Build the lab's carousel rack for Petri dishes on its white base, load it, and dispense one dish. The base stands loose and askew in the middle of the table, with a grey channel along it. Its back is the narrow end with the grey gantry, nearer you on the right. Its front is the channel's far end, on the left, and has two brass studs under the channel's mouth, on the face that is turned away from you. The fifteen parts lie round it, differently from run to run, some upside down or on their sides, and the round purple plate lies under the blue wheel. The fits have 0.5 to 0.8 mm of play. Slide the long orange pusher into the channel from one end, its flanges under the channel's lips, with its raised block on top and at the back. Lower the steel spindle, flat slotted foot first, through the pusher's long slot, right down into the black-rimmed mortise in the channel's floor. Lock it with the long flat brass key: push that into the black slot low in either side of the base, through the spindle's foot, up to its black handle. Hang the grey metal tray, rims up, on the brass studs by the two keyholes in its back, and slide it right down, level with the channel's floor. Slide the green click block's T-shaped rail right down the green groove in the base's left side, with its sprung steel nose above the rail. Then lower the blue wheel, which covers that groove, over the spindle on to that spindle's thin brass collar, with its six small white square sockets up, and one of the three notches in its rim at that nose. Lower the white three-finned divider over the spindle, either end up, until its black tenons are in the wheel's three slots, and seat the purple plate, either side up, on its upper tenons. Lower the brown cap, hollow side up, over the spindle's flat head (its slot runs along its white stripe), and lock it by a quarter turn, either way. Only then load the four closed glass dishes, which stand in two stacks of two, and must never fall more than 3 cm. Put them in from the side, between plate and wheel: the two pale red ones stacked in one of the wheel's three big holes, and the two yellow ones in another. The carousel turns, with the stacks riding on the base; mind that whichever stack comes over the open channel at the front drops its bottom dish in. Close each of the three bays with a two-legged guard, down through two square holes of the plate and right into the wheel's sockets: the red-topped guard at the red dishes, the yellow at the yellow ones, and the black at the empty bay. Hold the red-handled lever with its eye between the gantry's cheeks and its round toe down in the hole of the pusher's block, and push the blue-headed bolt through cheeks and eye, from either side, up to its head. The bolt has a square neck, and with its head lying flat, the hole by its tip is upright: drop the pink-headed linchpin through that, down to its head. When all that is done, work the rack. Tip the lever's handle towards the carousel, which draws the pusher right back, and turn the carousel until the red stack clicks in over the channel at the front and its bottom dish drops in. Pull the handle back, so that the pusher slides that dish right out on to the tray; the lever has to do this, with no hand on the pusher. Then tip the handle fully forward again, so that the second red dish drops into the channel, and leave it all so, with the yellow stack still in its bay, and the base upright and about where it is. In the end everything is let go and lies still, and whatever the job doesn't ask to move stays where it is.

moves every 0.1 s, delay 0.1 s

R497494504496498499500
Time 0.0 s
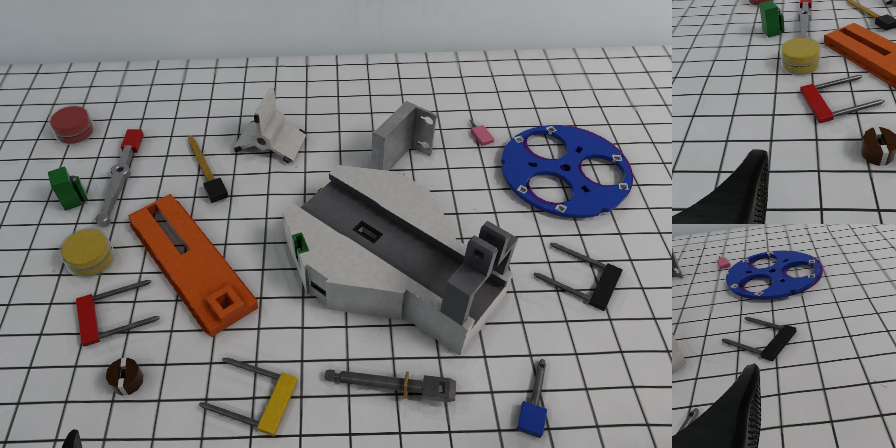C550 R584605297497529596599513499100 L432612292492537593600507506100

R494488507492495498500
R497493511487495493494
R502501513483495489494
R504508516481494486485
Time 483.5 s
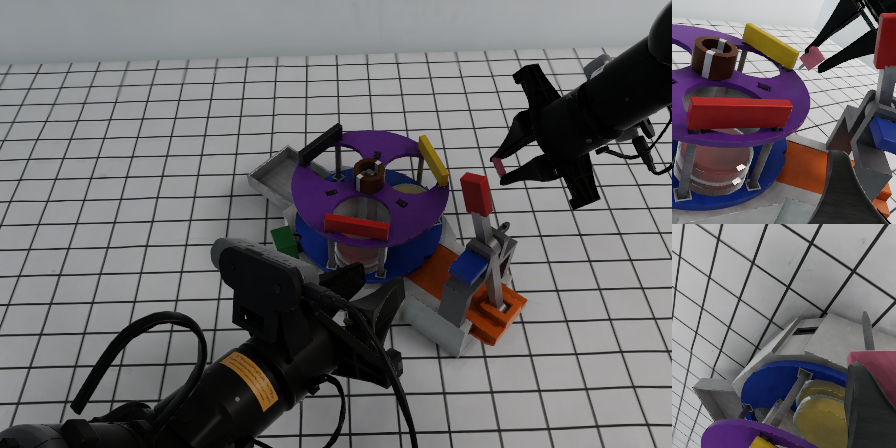C550 R540612365454583531530547417019 L506602322564519574576468443035

R496477476486517515490
R495477476486517515490
R495477476486517516490
R495477476486517516490
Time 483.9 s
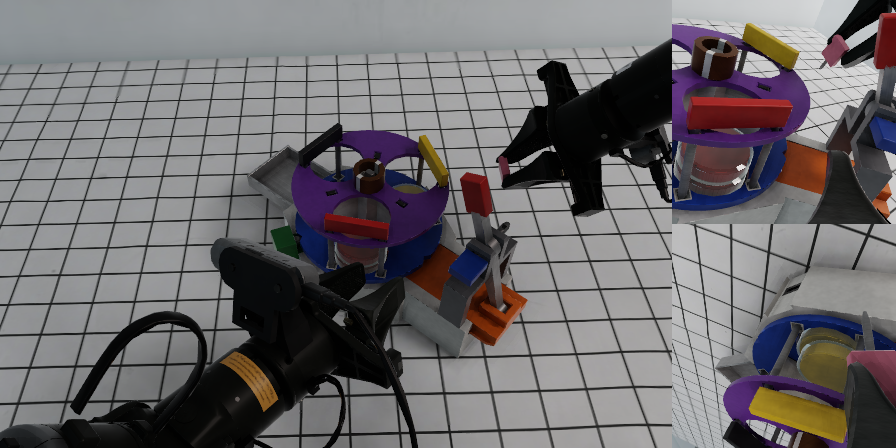C550 R539606357448580528507537407019 L506602322564519574576468443035

R495477476486517516490
R495478476485516516490
R495480477486515516490
R496482479487514514490
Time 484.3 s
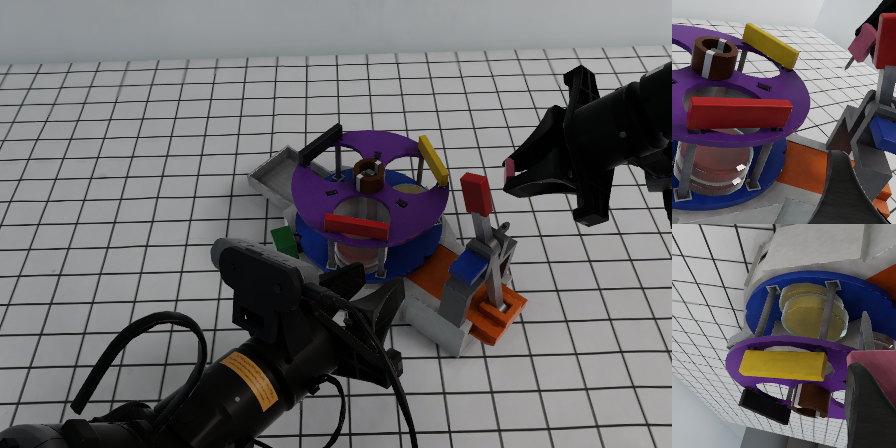C550 R537600349441576526486522404019 L506602322564519574576468443035

R497485484490511512490
R497488486491510510490
R498490488492509510490
R498492489492508509490
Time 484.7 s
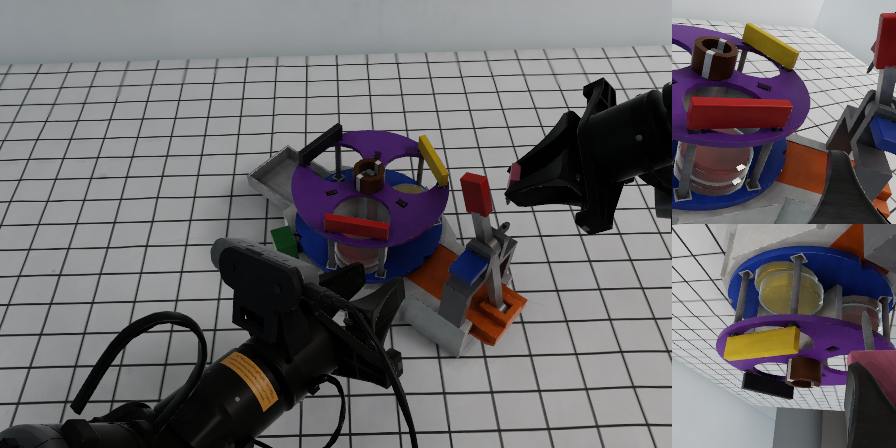C550 R536598344436573526473510404019 L506602322564519574576468443035

R499493494495506507490
R499496496496504505490
R499499497497504505490
R499501497497504505490
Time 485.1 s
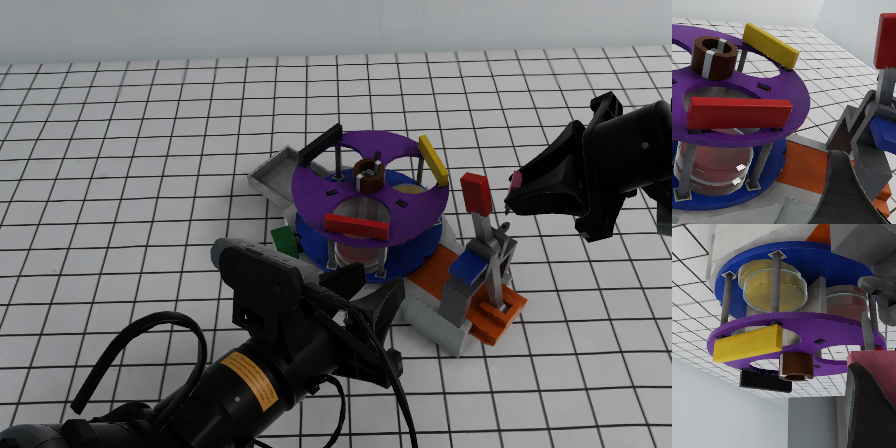C550 R536598341434571525468504405019 L506602322564519574576468443035

R500500499498504504490
R501497501499503503490
R502495503
R502494503
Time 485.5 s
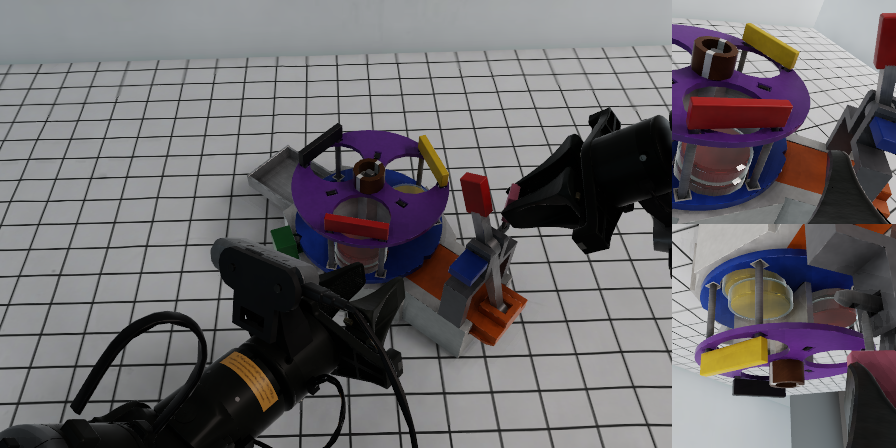C550 R535599340433570523467500406019 L506602322564519574576468443035

R502494504
R501495504
R501495503
R500496502
R500497502
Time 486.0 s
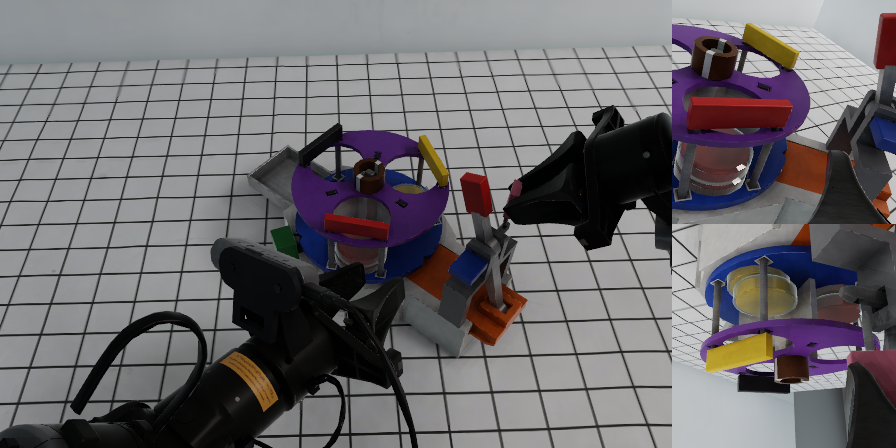C550 R536598340433570524465500406019 L506602322564519574576468443035

R500498502
hold
hold
hold
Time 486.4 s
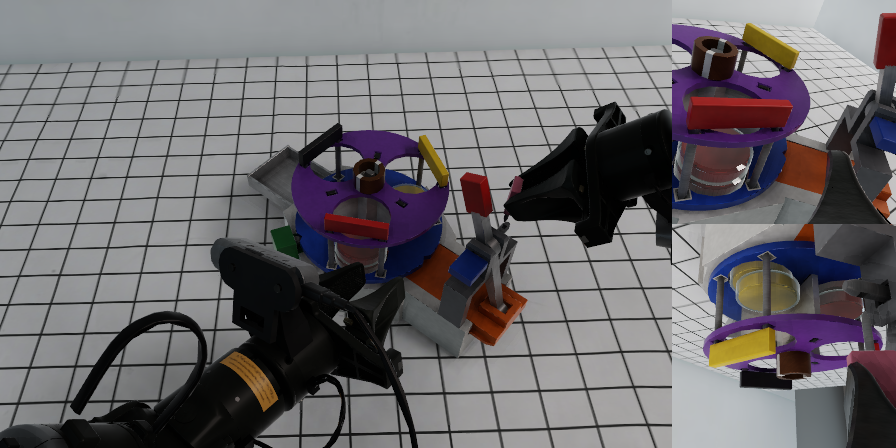C550 R536598341432569525465500406019 L506602322564519574576468443035

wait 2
R500502500500500500504
R501503500501500501500
R501504499
R501506498501500502500
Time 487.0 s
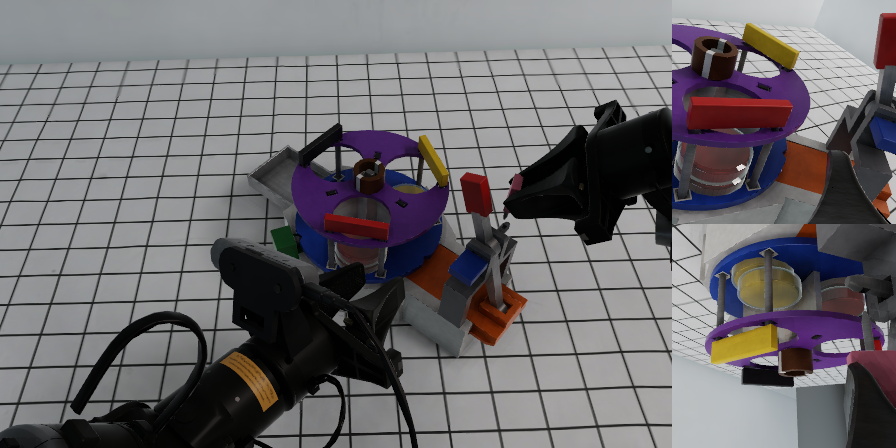C550 R536597341432568526465500406020 L506602322564519574576468443035

R501506498
R500505498
R500506498
R500508498
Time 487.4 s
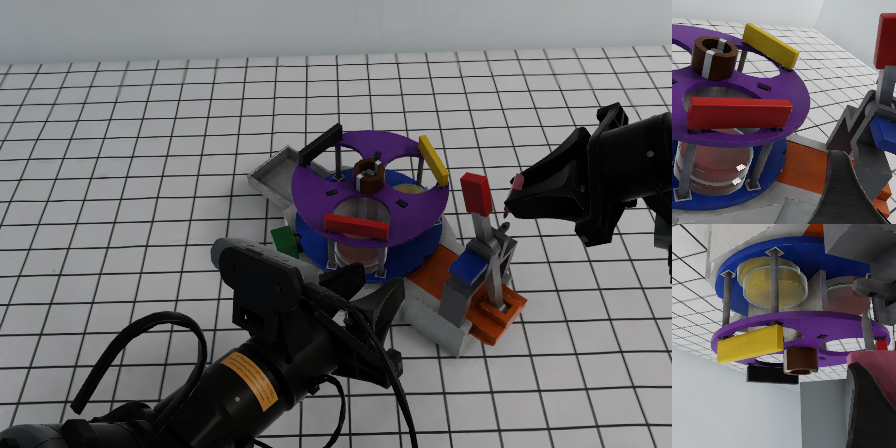C550 R536598342431567528464501407020 L506602322564519574576468443035

R500509497
R499510497
R499511498
R499512498
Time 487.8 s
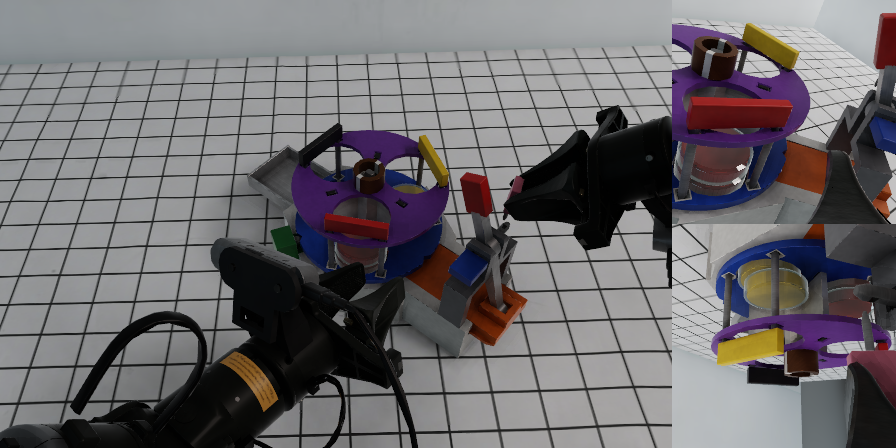C550 R536599342431567528463502407020 L506602322564519574576468443035

R499514497
R498516497
R498516497
R498516496
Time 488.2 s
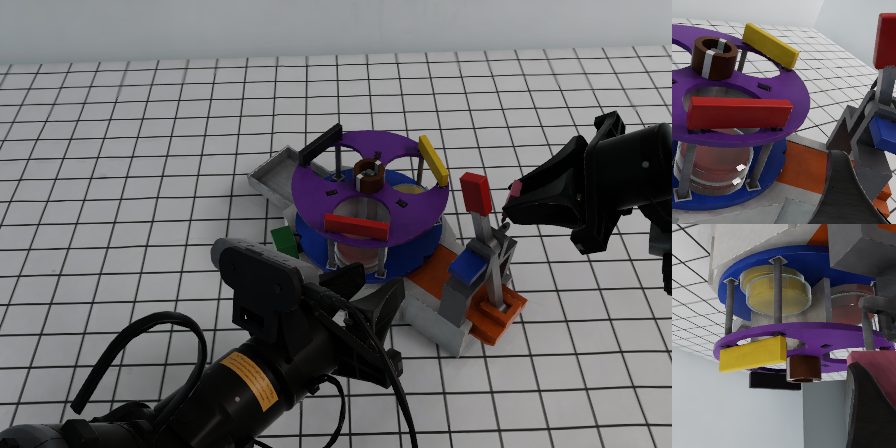C550 R536601342431566529463502407020 L506602322564519574576468443035

R498516495
R497517495498498499500
R497515494498498499500
R497513494498498499500
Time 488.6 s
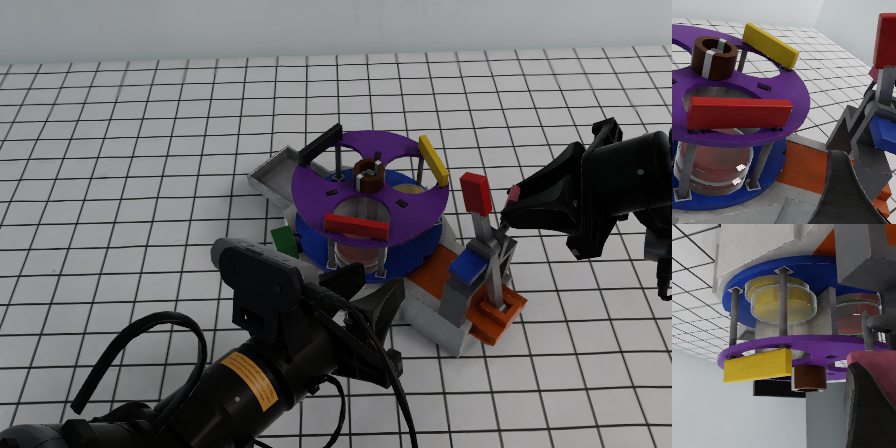C550 R537603343432567530462502407020 L506602322564519574576468443035

R497510494498498499500
R497509494498497499500
R497509494498497499500
R497508494498497499500
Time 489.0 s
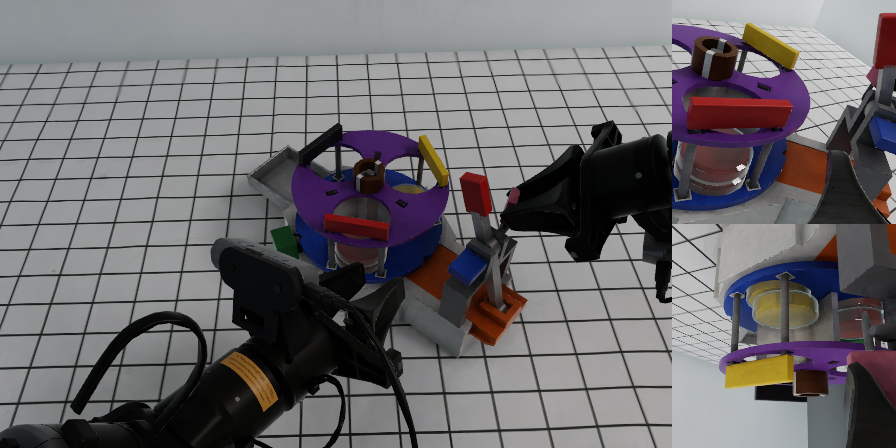C550 R537604343432567530462503407020 L506602322564519574576468443035

R498507494498498499500
R498506494
R499505495
R499504495
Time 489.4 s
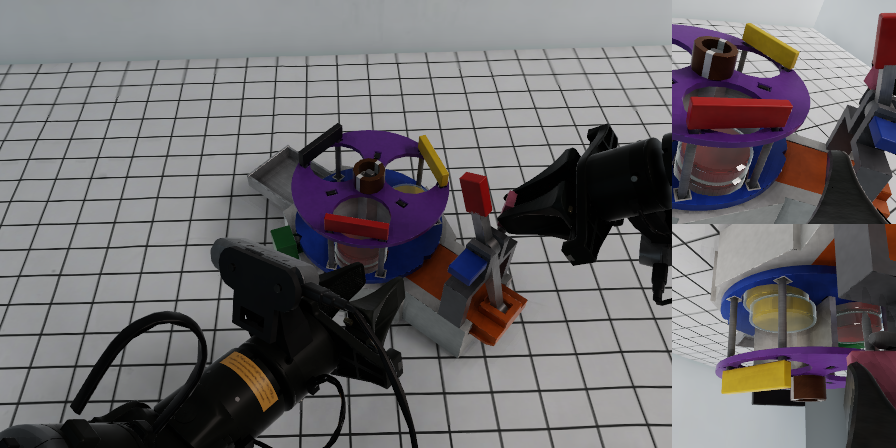C550 R536605343432567529463503407020 L506602322564519574576468443035

R499503495
R499503496
R499503496
R499502496
R499502496
R499502496
R499502497
R499502497
R499502497
R500502497
R500501498
R500501498
R500501498
R500501498
R500501498
R500501498
hold
R500495498
R500489498
R500485498
R500482497
R500479495
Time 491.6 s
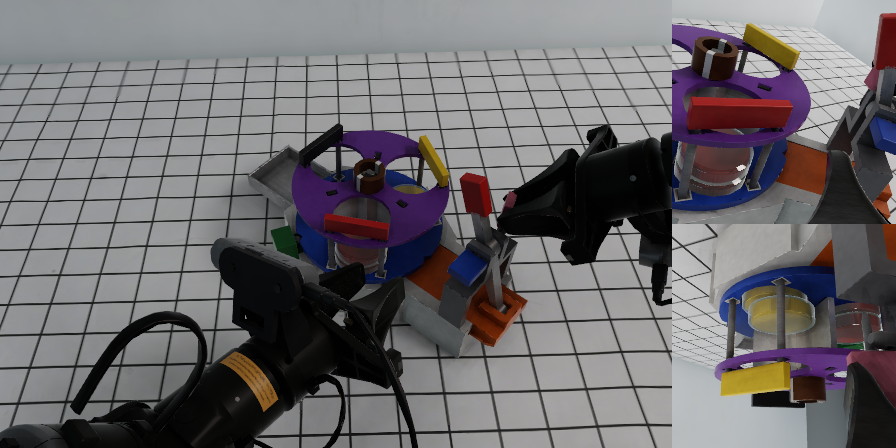C550 R536604342432568528462501407020 L506602322564519574576468443035

R501478495
R500479497
R500481499
R500483500
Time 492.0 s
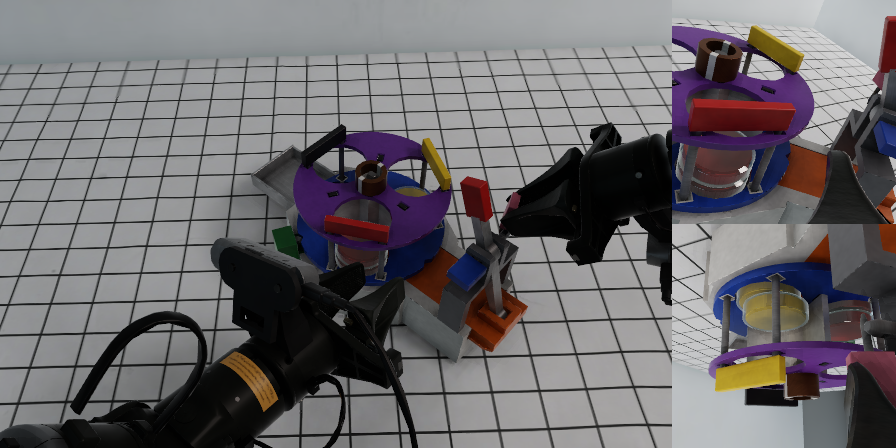C550 R536603341433569527463501407019 L506602322564519574576468443035

R500484501
R499484501
R501485504
R502488506503501501500
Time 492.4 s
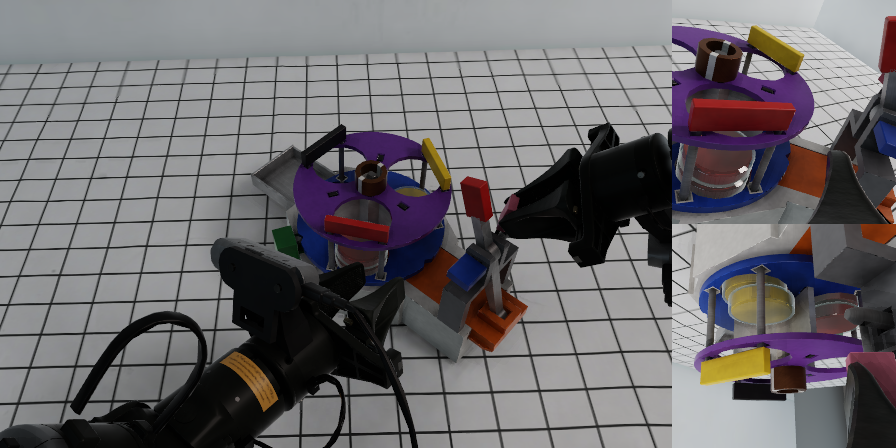C550 R535601338431568524466499406019 L506602322564519574576468443035

R503492509503502500500
R504494510503503500500
R504496510503503500500
R502496509503503500500
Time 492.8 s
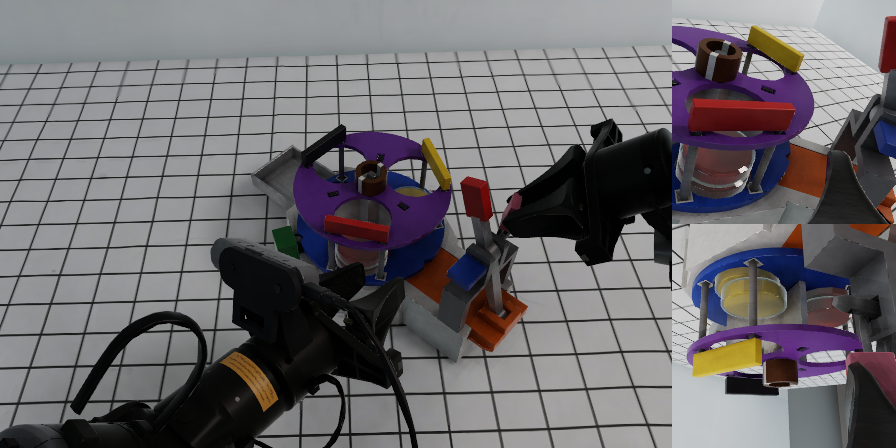C550 R536600338431569524467499406019 L506602322564519574576468443035

R501497508503502500500
R500497506
R499498504
R499499502
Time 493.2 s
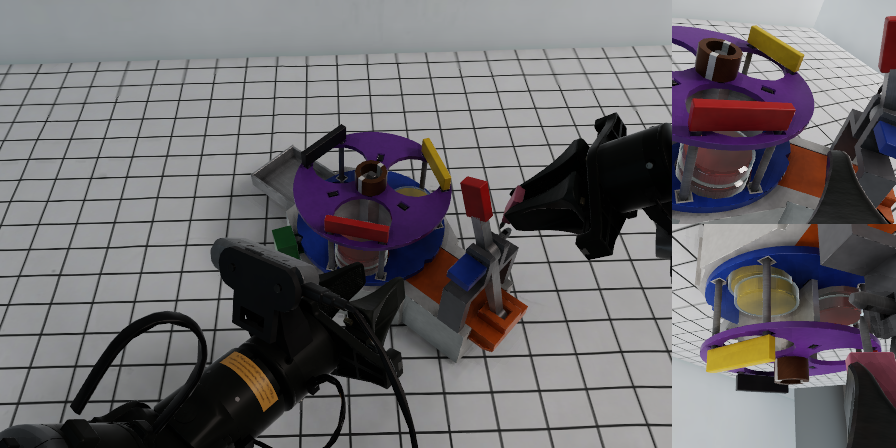C550 R536600340432568526465501406019 L506602322564519574576468443035

R499499501
hold
hold
hold
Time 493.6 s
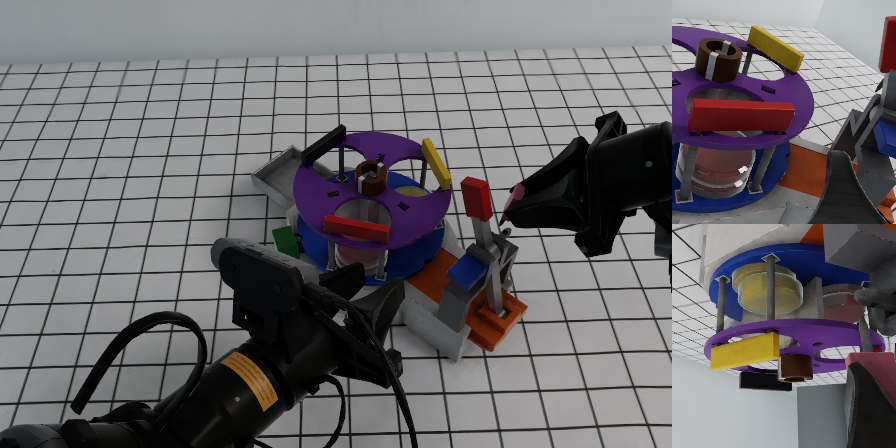C550 R536599340432568527465501407019 L506602322564519574576468443035

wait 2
R499500499499500499500
R499500498498500498500
R500500498498500497500
R501501498498500497500
R501501497498500497500
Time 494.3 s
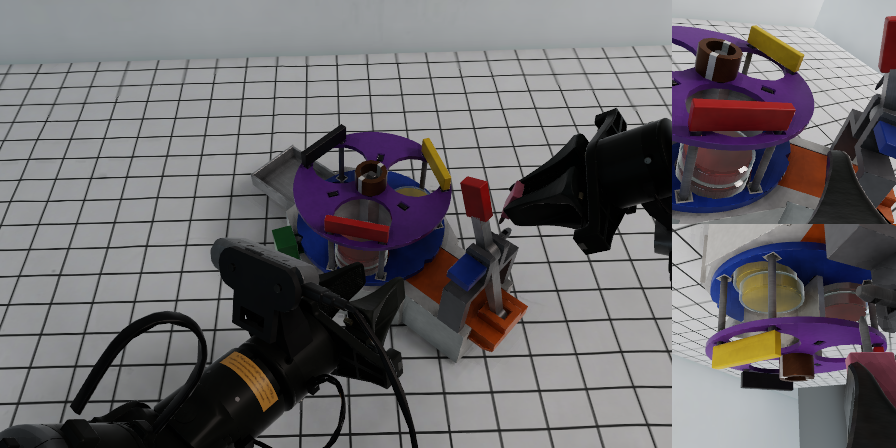C550 R536599340433569526464501407019 L506602322564519574576468443035

R501500497498500497500
R501500496498499496500
R501500497499499496500
R501500497498499497500
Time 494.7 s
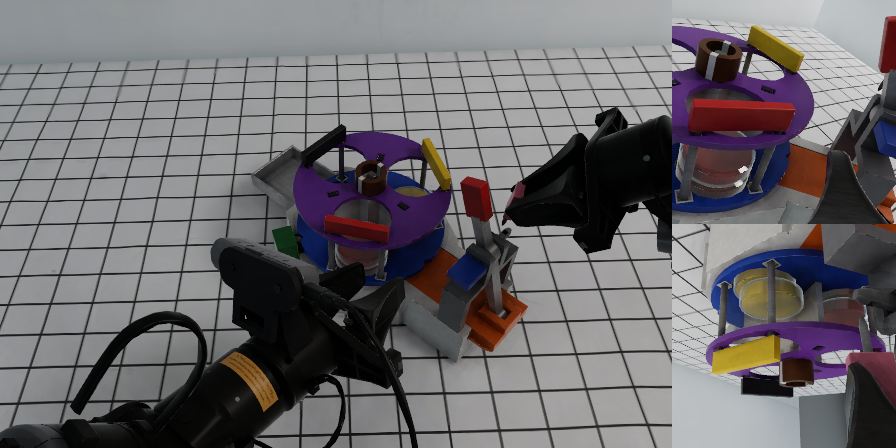C550 R536599340435572526464501407019 L506602322564519574576468443035

R500501496498500498500
R500500496498500498500
R499501496
R500501497
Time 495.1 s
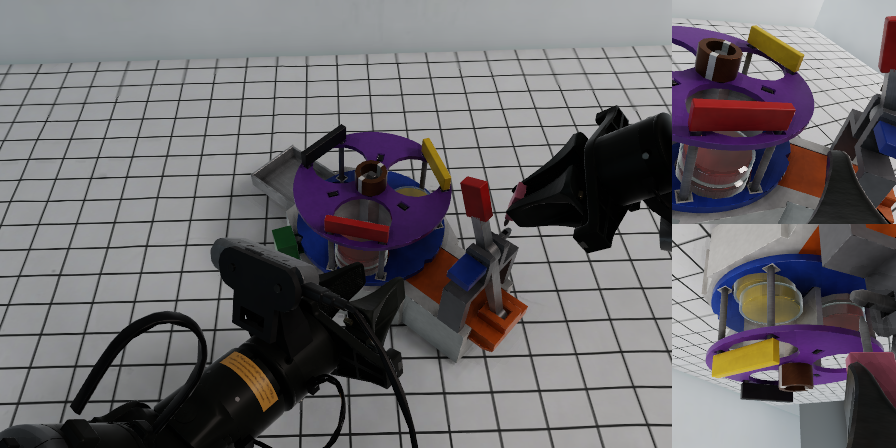C550 R537599339437573525464501407019 L506602322564519574576468443035

hold
hold
hold
R500500498
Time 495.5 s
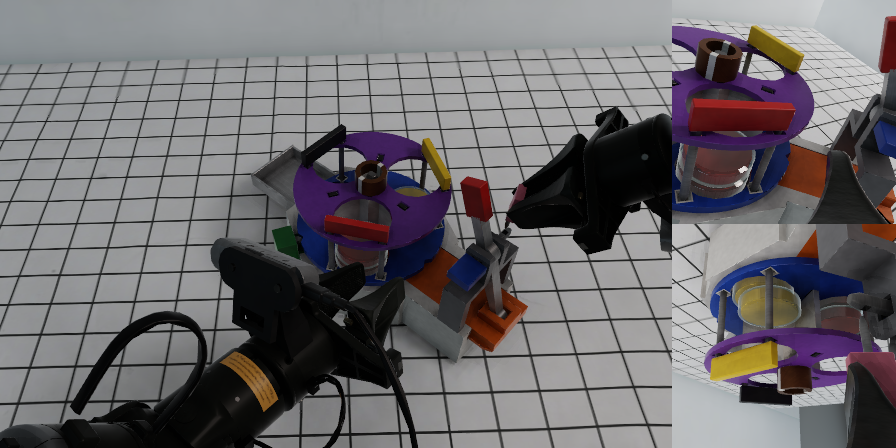C550 R537599339437574525464501407019 L506602322564519574576468443035

R499500497
R499500497
R499501498
R500503498
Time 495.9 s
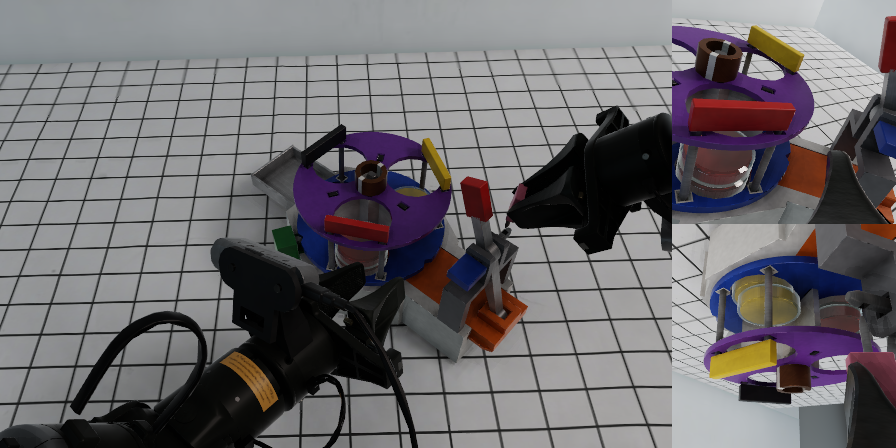C550 R537599339437574525464501407019 L506602322564519574576468443035

R500504499
R500505499
R500506499
R500507499
R500508499
R500508499
R500507500
R500506501
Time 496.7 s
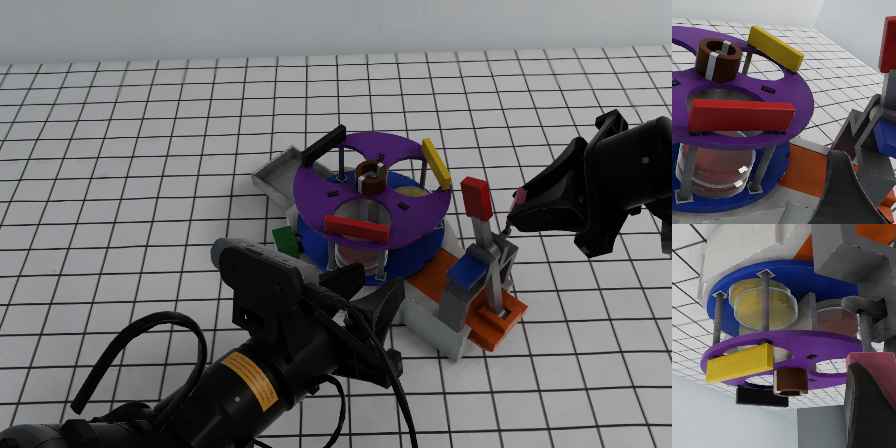C550 R537599338437574525464501407019 L506602322564519574576468443035

R500505501
R499505501
R499505501
R500504502
R500503502
R500502501
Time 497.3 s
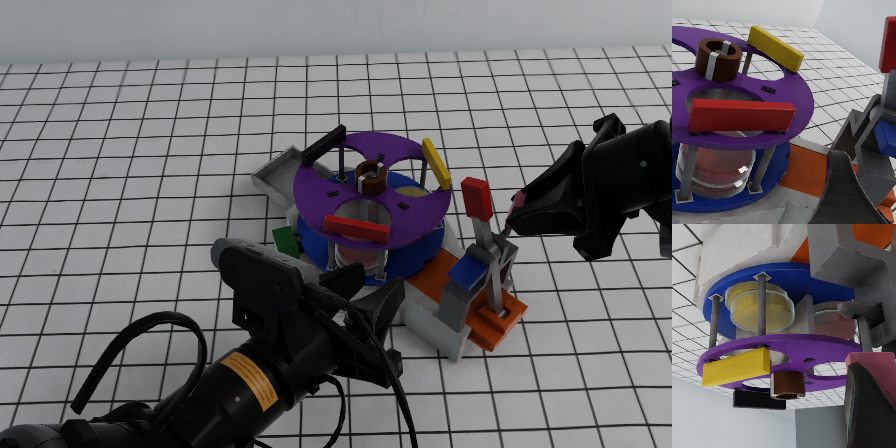C550 R536600338437574524465500406019 L506602322564519574576469443035

R500502500
R501502500
R501502500
R501502500
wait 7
R501501500
R503500501
R502500501
hold
R502501502
R502502502
R502503502
R502503502
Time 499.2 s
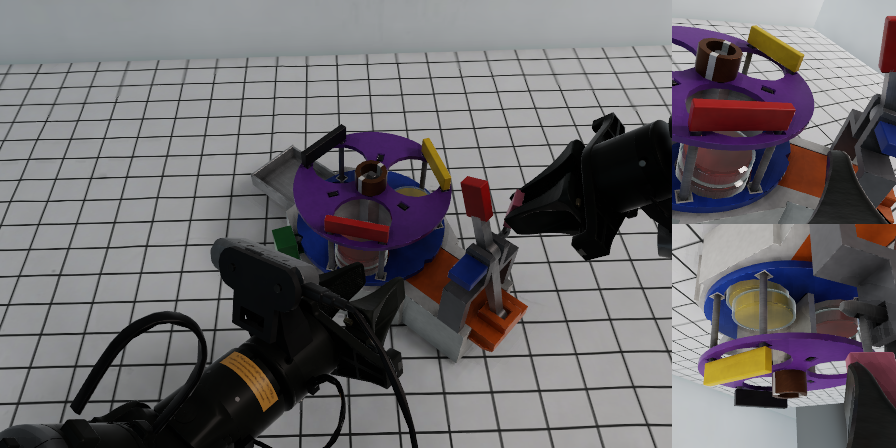C550 R536600339436573524465500406019 L506602322564519574576469443035

R502503501
R502501500
R501496501
R501494501
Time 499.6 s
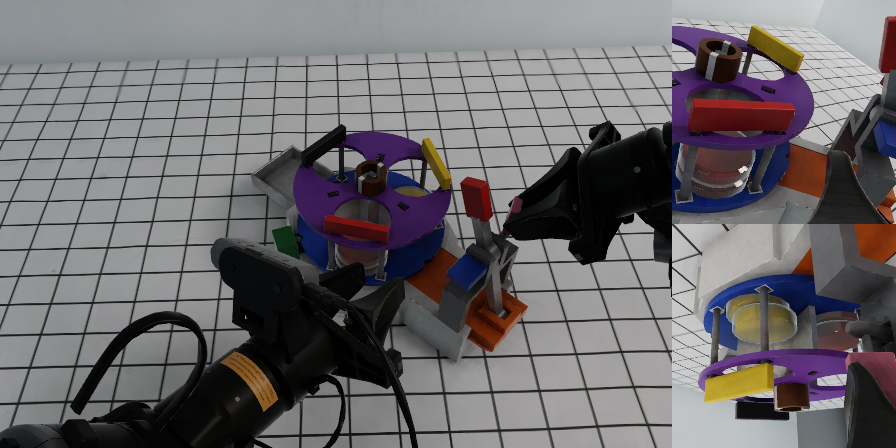C550 R537603339437574523464499407019 L506602322564519574576469443035

R501494501
R501495501
R501495501
R501495501
R501496501
R501497501
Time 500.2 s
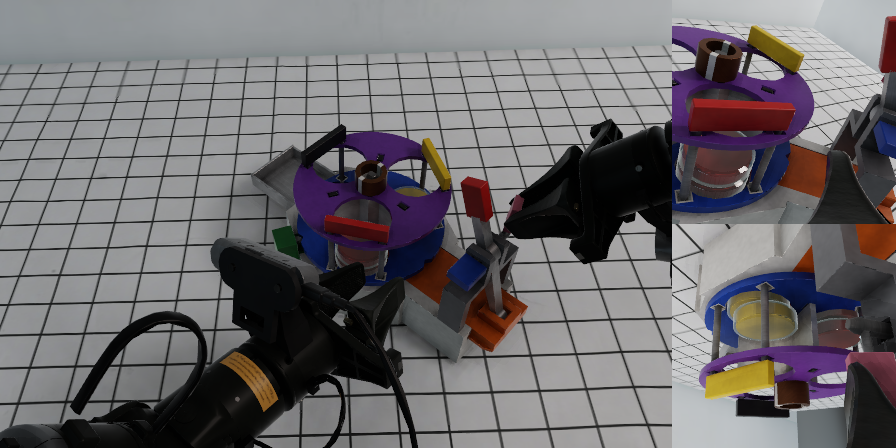C550 R537602339437574524464499407019 L506602322564519574576469443035

R501498501
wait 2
R500501501
R500504501
R499506501
R499508501
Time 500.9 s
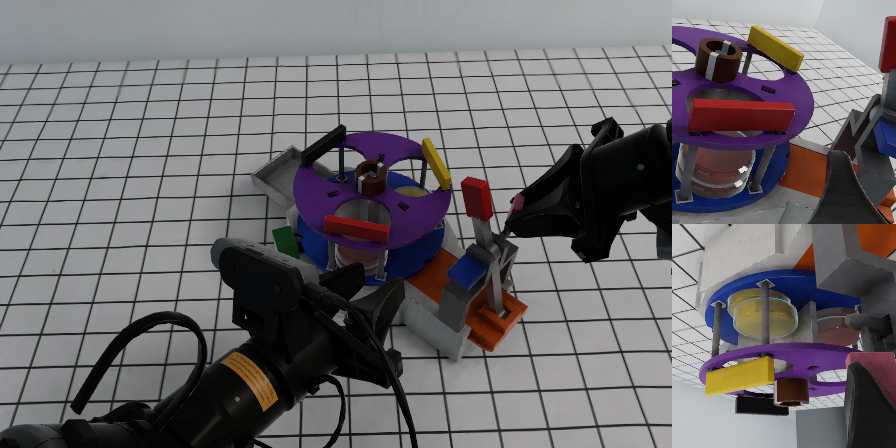C550 R537602339437574524465500406019 L506602322564519574576469443035

R499510500
R499511499
R498511499
R499510500
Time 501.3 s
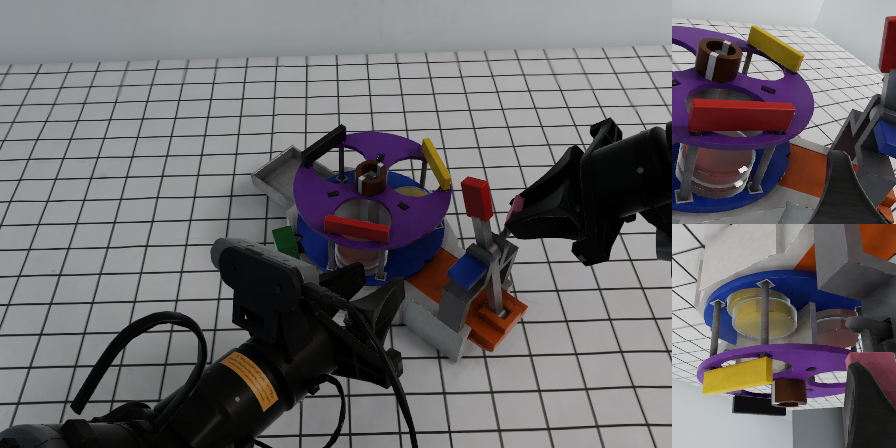C550 R537602339437573524466502406019 L506602322564519574576469443035

R499509500
R499509499
R499509499
R499509500
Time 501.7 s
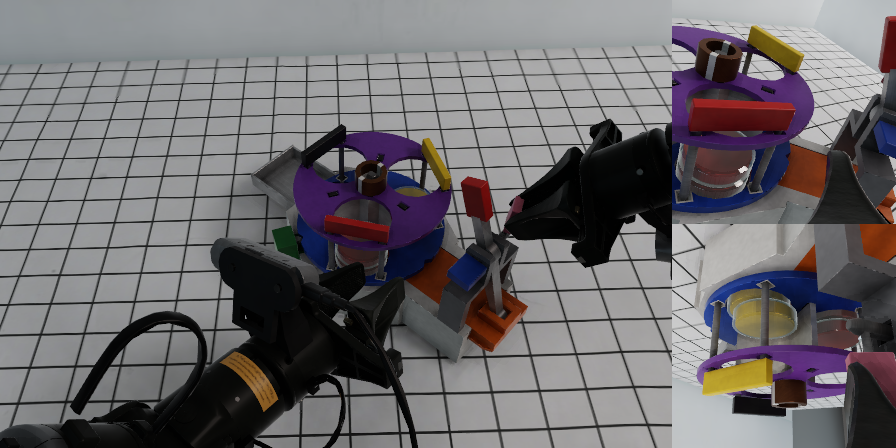C550 R537602339437573524466502406019 L506602322564519574576469443035

R499508500
R499505499
R499503499
R499502499
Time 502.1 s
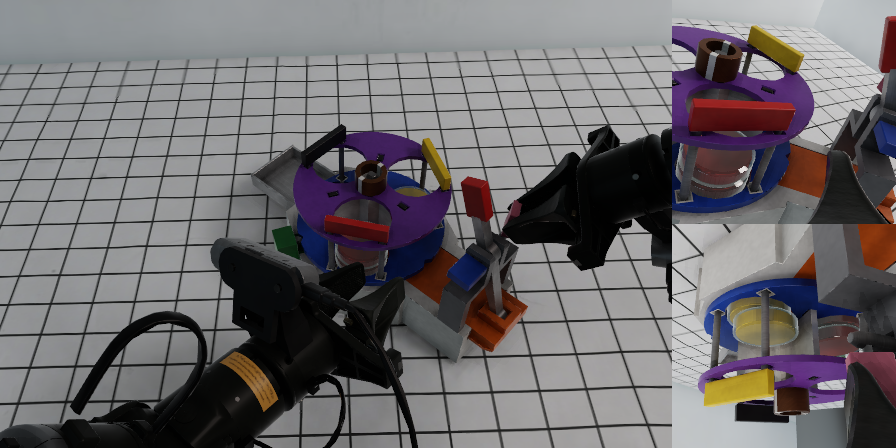C550 R537604339437573524465500406019 L506602322564519574576469443035

hold
hold
hold
hold
R499500499500500500514
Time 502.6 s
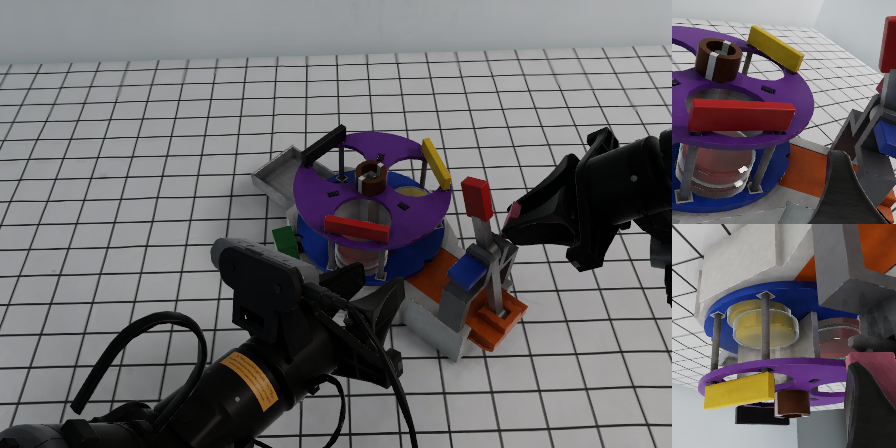C550 R537604339437574524465500406019 L506602322564519574576469443035

R499500499500500500512
R499499499500500500508
R499498500
R499498501
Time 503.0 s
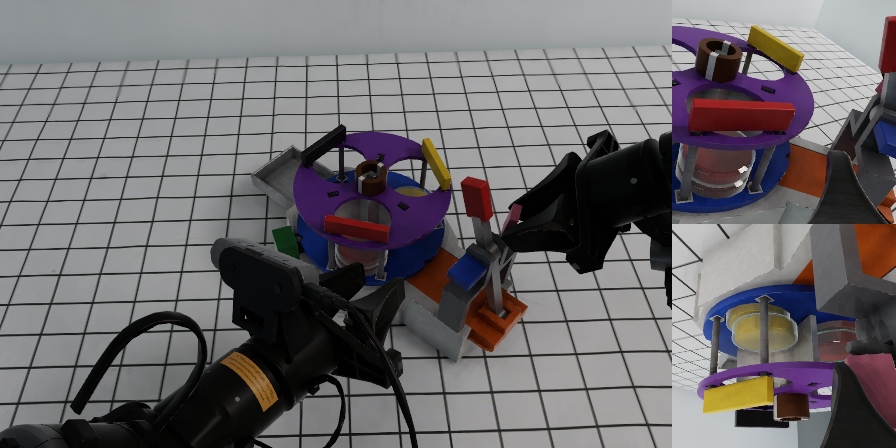C550 R537605339437574524464500407031 L506602322564519574576469443035

R500498501
R509488497 L510493505503500497500
R517479493 L520486509505501493500
R524473496505497498500 L528479514507502489506
R526471499509494497500 L532474515509502487506
R522480506514490496500 L529477514507502488500
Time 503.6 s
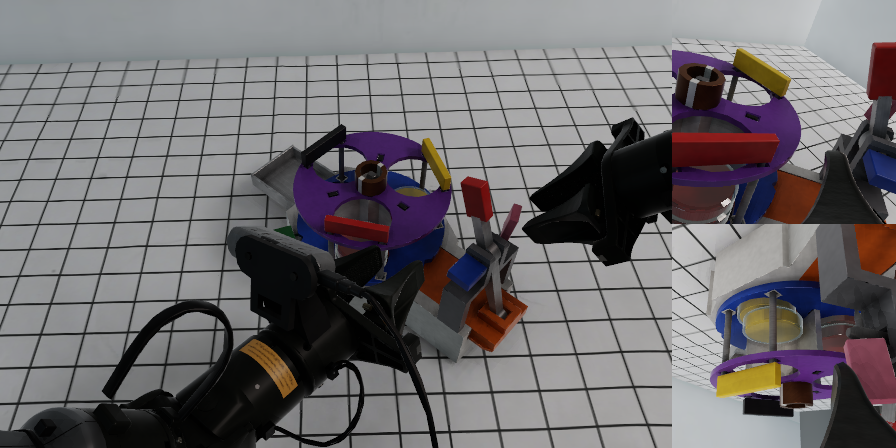C550 R542600339438574526464502407031 L510599326566512575573467441038

R518488512518487494500 L525482511506502491500
R514494515521485493500 L516489507503501494500
R511497518521485493500 L510495503502501497500
R510500519521485492500 L506497501
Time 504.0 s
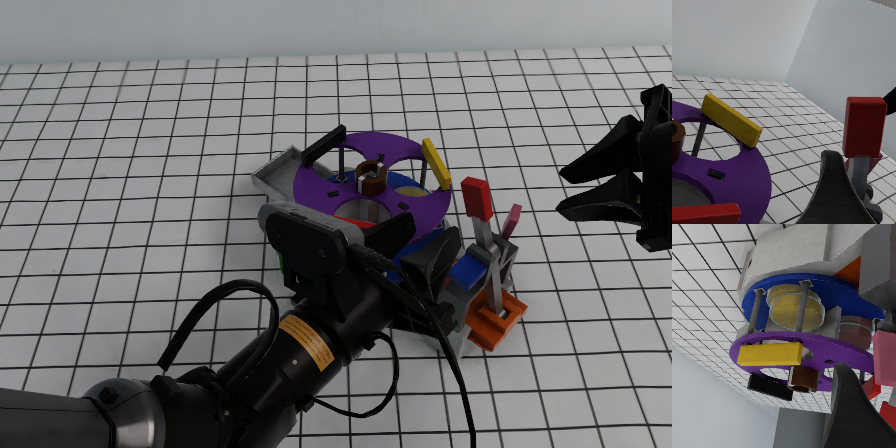C550 R548597343438572532481525405031 L517594330567501574570464438040

R509500520521486492500 L505498500
R508500520521486492500 L505498500
R508499520521487492500 L505498500
R507499519521486492500 L504498500
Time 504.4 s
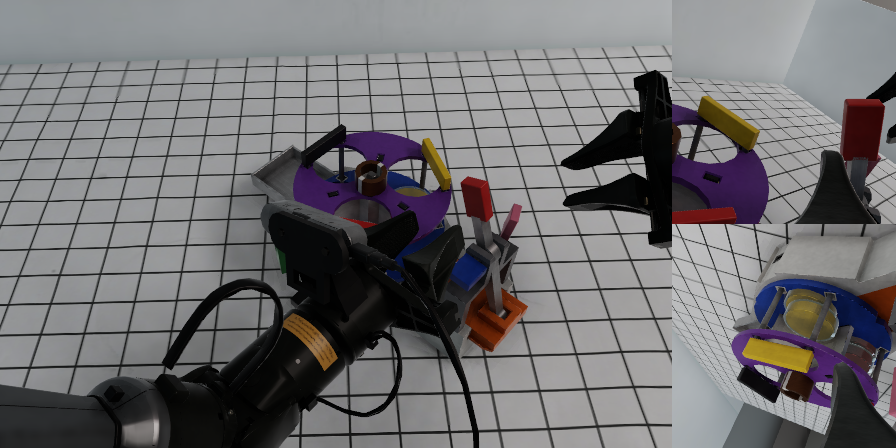C550 R550599348438570536499545411031 L517594330567501574569464438040

R507498519521486492500 L502499500
R506497517521486492500
R506497516521486491500
R505496515521485491500
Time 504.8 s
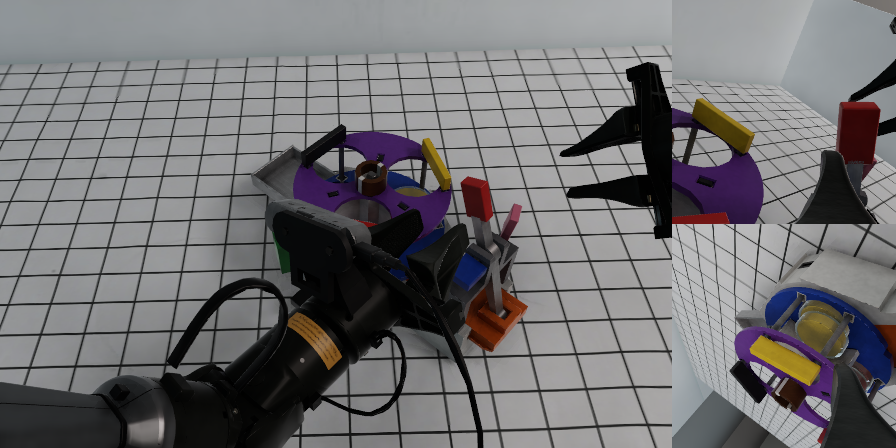C550 R551599352438567540518562424031 L518593330567500574569464437040

R504495514521485491500
R503495512520485491500
R502494511520485491500
R502494511520484492500
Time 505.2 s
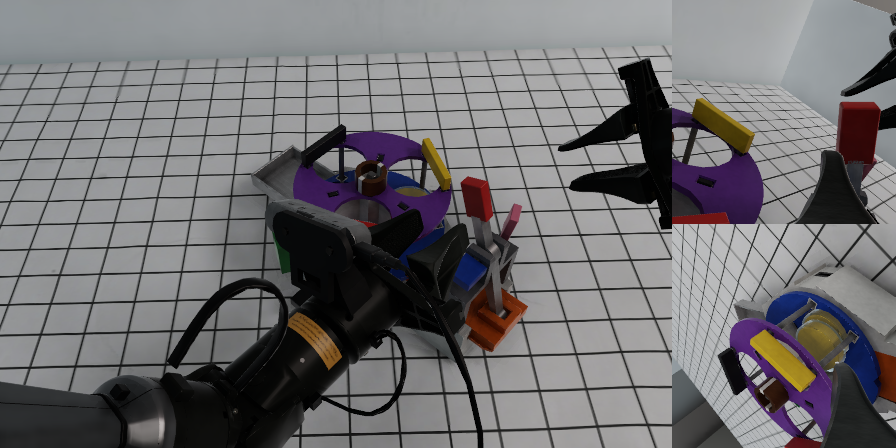C550 R551599355436564542537574443031 L518593330567500574569464437040

R501493510520484492500
R501493508520484492500
R499493507519484492500
R499493506519483492500
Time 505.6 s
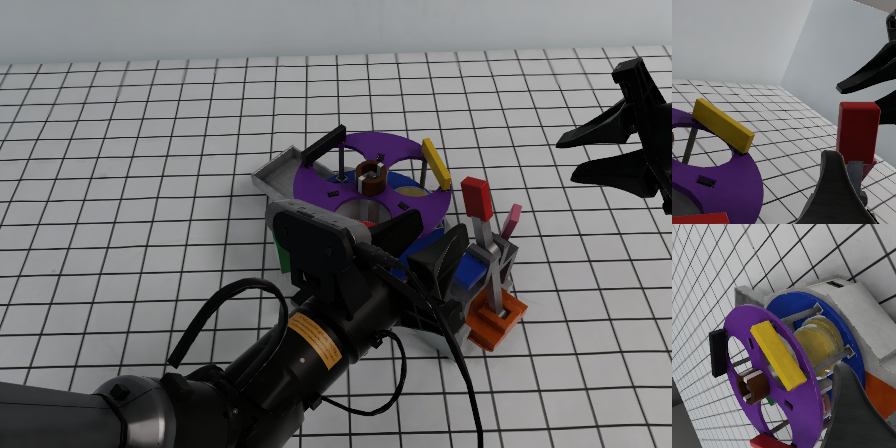C550 R551599357434561543552579467031 L518593330567500574569464437040

R499492506520483492500
R498492505520483492500
R497492504519483492500
R496493503519483492500
